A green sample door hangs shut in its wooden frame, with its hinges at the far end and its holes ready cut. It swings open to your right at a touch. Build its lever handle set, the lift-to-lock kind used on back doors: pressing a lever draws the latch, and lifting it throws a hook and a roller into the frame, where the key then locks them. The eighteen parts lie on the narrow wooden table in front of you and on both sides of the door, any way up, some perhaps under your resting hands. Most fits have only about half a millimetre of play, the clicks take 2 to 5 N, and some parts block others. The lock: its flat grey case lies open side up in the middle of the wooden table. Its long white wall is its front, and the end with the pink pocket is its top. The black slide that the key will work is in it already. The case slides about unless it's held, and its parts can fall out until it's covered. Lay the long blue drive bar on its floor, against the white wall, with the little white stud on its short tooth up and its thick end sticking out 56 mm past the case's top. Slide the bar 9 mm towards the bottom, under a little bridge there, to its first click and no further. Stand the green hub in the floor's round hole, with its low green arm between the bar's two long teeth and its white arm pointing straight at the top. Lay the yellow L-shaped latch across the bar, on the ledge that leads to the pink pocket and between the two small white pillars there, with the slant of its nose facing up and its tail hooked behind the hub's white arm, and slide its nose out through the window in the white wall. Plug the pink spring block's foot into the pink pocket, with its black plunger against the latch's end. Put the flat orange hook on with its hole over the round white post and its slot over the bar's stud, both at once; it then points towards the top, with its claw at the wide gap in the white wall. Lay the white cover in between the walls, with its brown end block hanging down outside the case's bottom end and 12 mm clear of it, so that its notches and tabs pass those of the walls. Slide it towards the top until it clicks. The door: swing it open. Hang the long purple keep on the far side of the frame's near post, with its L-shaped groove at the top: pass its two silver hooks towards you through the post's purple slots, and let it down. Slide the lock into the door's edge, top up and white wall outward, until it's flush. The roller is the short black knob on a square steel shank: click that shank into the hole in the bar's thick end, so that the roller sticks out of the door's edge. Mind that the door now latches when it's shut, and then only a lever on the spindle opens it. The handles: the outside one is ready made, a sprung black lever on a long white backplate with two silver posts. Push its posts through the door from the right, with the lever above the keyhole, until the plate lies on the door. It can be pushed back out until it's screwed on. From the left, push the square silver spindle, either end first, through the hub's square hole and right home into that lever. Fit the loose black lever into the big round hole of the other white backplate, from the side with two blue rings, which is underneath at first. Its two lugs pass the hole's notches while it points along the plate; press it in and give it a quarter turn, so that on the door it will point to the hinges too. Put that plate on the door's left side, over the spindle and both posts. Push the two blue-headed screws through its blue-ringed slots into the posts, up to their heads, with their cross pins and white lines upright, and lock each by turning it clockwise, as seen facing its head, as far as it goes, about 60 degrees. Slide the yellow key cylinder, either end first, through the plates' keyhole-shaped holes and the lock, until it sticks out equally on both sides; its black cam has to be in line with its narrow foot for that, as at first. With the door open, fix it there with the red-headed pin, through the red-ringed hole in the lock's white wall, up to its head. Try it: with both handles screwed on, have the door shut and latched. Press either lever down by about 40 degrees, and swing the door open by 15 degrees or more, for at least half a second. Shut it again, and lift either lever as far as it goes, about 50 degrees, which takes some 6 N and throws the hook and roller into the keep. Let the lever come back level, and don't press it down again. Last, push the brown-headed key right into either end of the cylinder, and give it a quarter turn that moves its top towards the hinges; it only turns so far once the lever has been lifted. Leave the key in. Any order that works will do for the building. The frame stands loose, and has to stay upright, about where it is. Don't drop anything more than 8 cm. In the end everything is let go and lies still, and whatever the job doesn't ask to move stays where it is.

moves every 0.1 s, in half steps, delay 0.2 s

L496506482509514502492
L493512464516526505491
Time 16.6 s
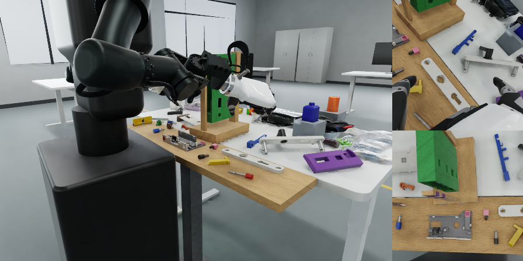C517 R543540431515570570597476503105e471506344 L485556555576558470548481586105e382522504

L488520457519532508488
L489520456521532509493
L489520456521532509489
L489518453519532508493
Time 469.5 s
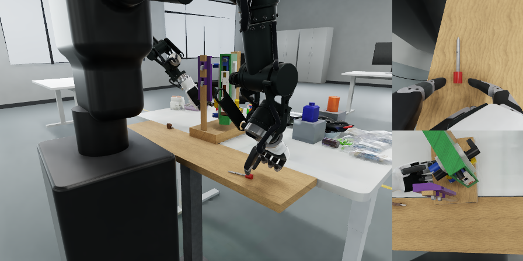C517 R539579408465590527559499581031e527474360 L524546513588503452513594530035e433471542

L509494489504490498500
L505490497507494498500
L500484503508498496500
L501476506508500496500
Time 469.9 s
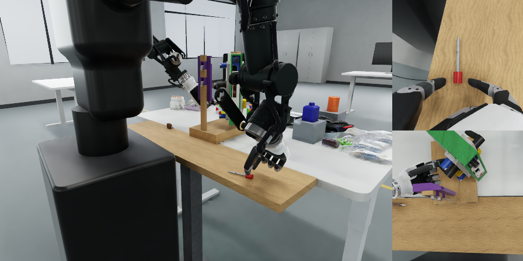C517 R539579408465590527559499581031e527474360 L527544511592502461512593534035e434472541

L498474509511500496500
L499474507511502496500
L499474504509502495500
L499474504509502495500
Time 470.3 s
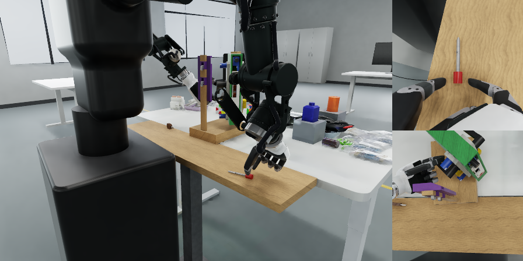C517 R539579408465590527559499581031e527474360 L528540512592502462515591540035e434469541

L497478498508502496500
L498480493
L496482489
L496482486
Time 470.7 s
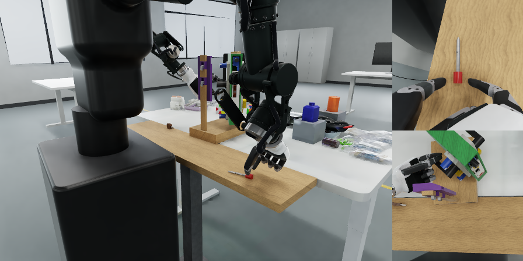C517 R539579408465590527559499581031e527474360 L527535512592501461518588545035e433466542

L496490492
L500496497
hold
hold
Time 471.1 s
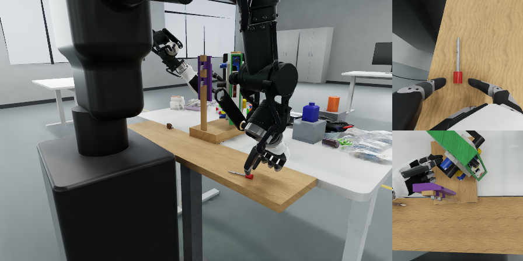C517 R539579408465590527559499581031e527474360 L527532510592501460518587545035e433465542

R500506500
R499510502
R496514502
R495514503e489518489
R496512502e485518483
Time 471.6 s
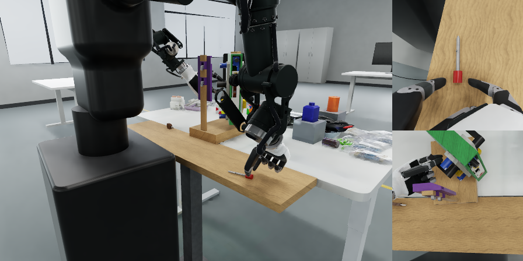C517 R540580408465590527559499580031e527475360 L527532510592501460518587545035e432465542

R490518487
R493516489
R497512500
R496512502
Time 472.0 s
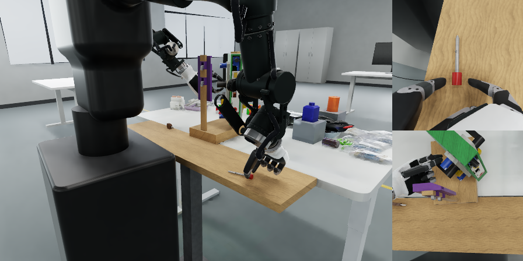C517 R539582408465590527559498581031e525478358 L527532510592501461518587545035e432465542

R496512502e486518489
R496508502e487514487
R488512486
R493506492
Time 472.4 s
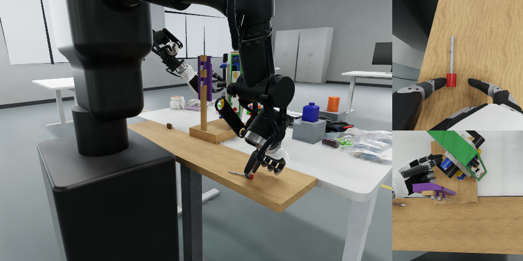C517 R540583410466590528559497581031e524480358 L527532510592501461518587545035e432465542

hold
hold
R498502499502500501472
R500500500502500501472
